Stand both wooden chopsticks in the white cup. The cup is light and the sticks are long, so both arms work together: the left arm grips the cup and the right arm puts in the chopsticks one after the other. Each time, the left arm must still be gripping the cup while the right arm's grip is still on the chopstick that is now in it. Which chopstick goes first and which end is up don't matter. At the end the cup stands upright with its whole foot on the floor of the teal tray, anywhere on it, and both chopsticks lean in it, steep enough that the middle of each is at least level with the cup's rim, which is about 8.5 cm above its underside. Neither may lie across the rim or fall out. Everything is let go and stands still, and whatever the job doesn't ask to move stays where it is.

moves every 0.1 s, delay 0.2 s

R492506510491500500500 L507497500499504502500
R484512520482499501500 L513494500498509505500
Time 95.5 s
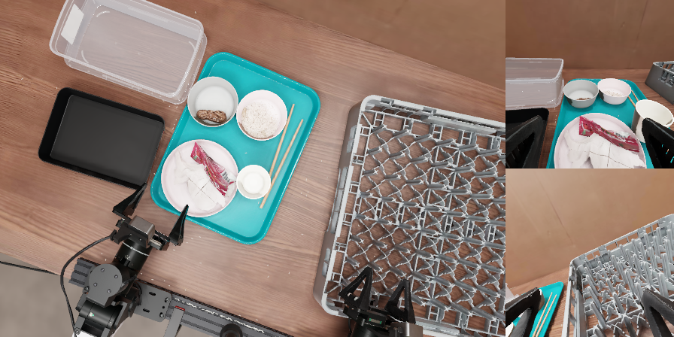C586 R568704212536503593585541466094 L459714253546512588589492454093

R476496536479500500500 L523487502499516507500
R475466546485503499500 L533472502503522508500
R472452559488505500500 L540467506505527507500
R470453565489506502500 L544472508505531507500
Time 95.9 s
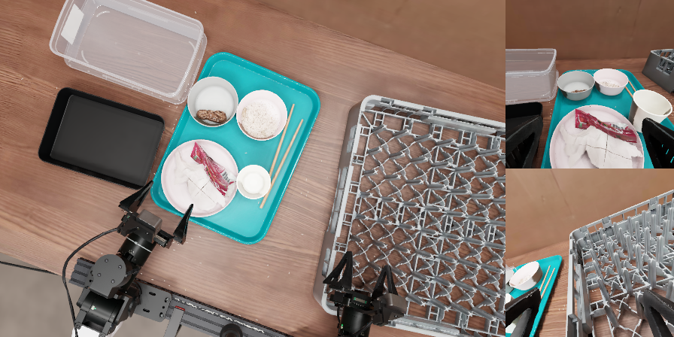C586 R559711220528527592587532463094 L463717254552521583585494448093

R468465567485506504500 L544486509504533507500
R465473567482504505500 L545494509504534506500
R464481567481502506500 L542507506503535503500
R463489567480500507500 L539515504502535501500
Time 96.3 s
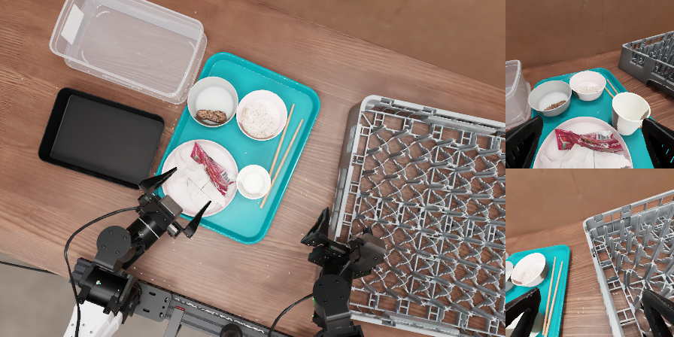C586 R547704241529551581588520456094 L475714259570528566569499428093

R464501564478498508500 L532524497501534499500
R464509562477496510500 L527526493501533496500
R467517559477495512500 L521519492504529494500
R470522558478495513500 L517513492506525493500
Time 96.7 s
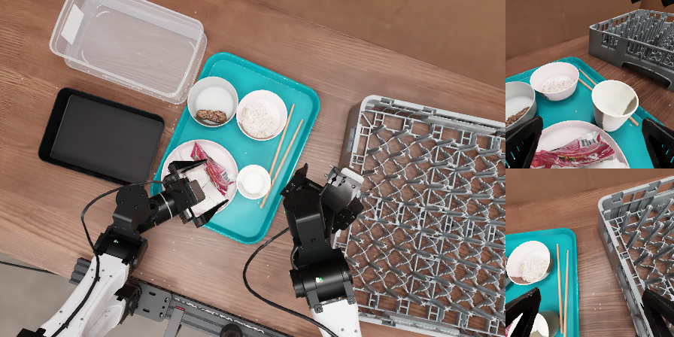C586 R537706262527576559587506451094 L485727261585534540545495411093

R482527534474496511500 L512499495507518493500
R491529511471497509500 L508492498507512494500
R494516503483498506500 L506487502507507495500
R494504510497498505500 L505488504506505496500
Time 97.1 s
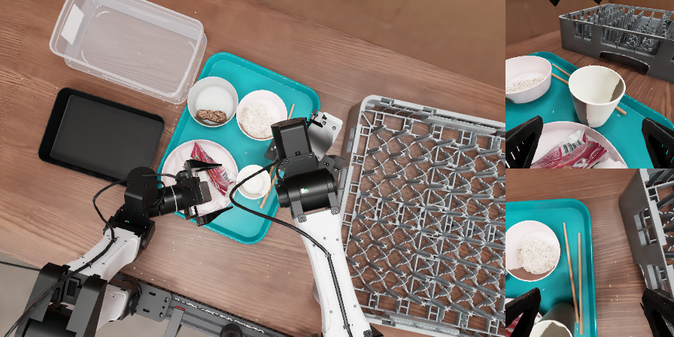C586 R530716274518594528589496454094 L489735258592531522526492404093

R495495508502498503500 L504490505504504497500
R498493506502498502500 L503490505504503498500
R499496506 L502492504503502498500
R499497505 L501496502
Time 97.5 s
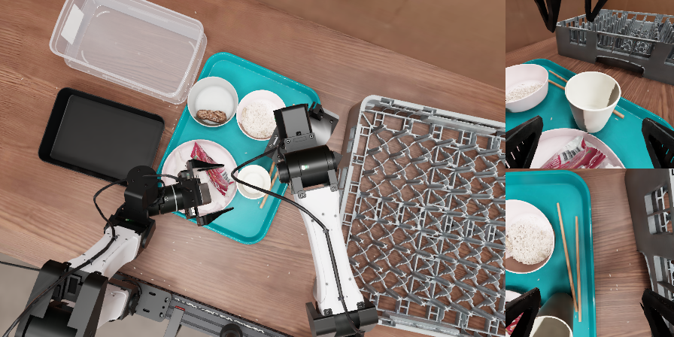C586 R529720274514597518589495455094 L490733258594528520522495403093

R500499504 L501498501
R501501502
R501502500
R501501500
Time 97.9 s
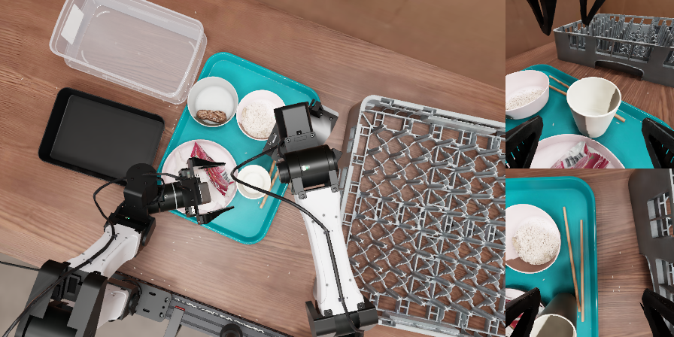C586 R528718276513597520590497456094 L491731258595527519520496402093

hold
hold
R500500500500501500495 L507517497497500501500
R500500500500501500495 L514533494494500503500
R500500500500501500492 L522536495492499503500
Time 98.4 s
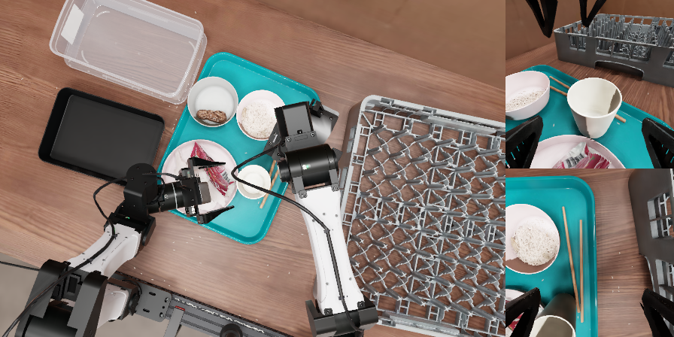C586 R528719276513597519590497456093 L491731259595526519520498402093

R500500500500501500492 L527527499495498502500
R500500500500500500492 L527516504497497501500
R500500500500500500492 L525511507497496501500
R500500500500500500492 L522509508497496501500
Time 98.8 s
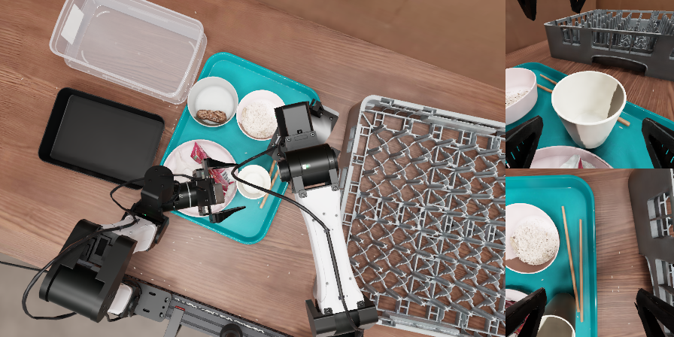C586 R529719276513597519590497456082 L499739258595526516517498402093

R500500500500500500492 L519508507498496501500
R500500500500500500492 L512507504497496502500
R500500500500500500492 L506505502497496502500
R500500500500500500492 L502504501497497502500
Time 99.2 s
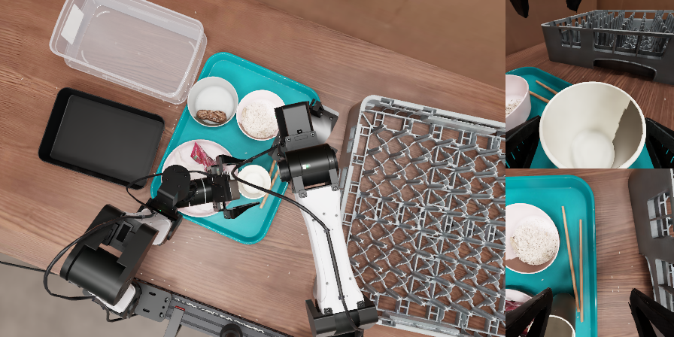C586 R529719276513597519590497456071 L506741260595525517518499402093

R500500500500500500492 L501504500497497501500
R500500500500500500492 L501503499497498501495
R500500500500500500492 L501504499497498501495
R500500500500500500492 L501504498498499501492
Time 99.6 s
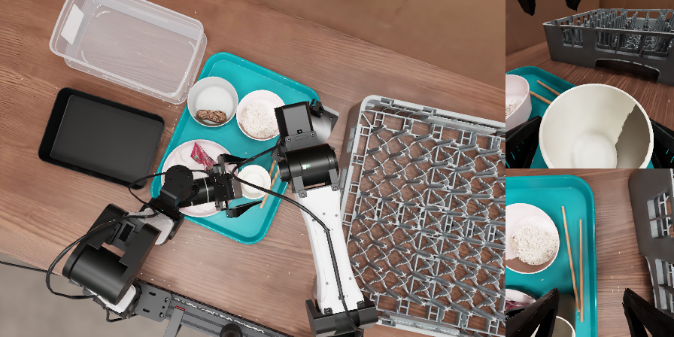C586 R529719276513597519590497456059 L506741261595525519520499402092

R500500500500500500492 L500503498498499501492
R500500500500500500492 L500503498499500501492
R500500500500500500492 L500502498499500501492
R500500500500500500492 L500502498499500500492
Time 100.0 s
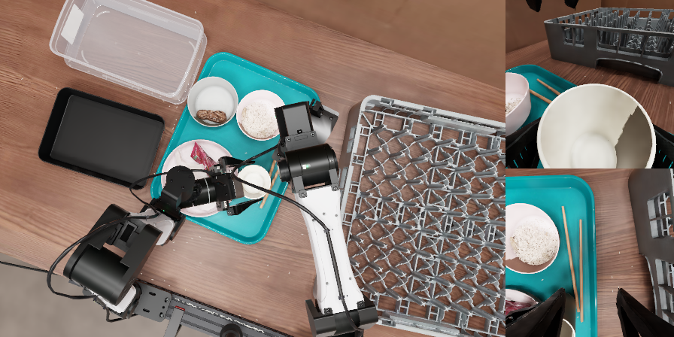C586 R529719276513597519590497456047 L507742261595526519521498402081

R500500500500500500492 L499501499500500500492
R500500500500500500492 L499501499500500500492
R500500500500500500492 L499501499500500500495
R500500500500500500492 L499501499500500500495
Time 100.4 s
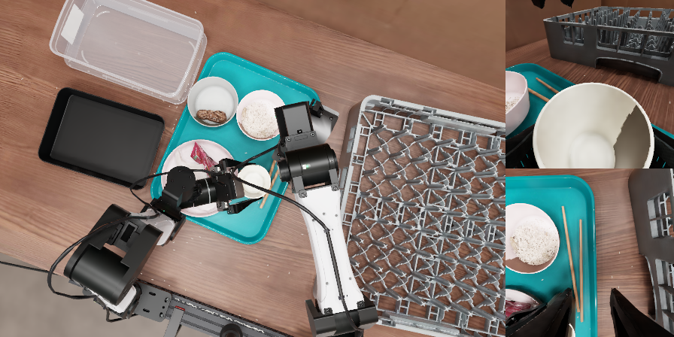C586 R529719276513597519590497456035 L507742261594527519521497402074

R500500500500500500492 L499501499500500500506
R500500500500500500492
R500500500500500500492
R500500500500500500493
